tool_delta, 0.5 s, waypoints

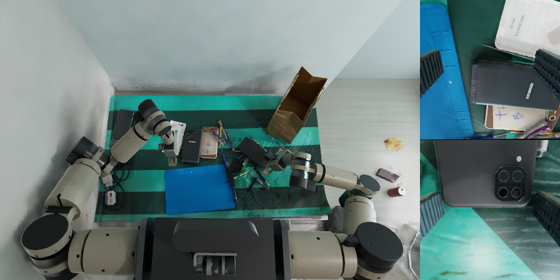R 276 1220 270, -17 98 14, 63 0 77, 75. L -146 1141 297, 0 100 0, -2 0 100, 76. Camera 1226, 1 95 30, 100 -1 0

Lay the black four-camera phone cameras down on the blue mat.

R517499504500500500501 L500500500500500500500
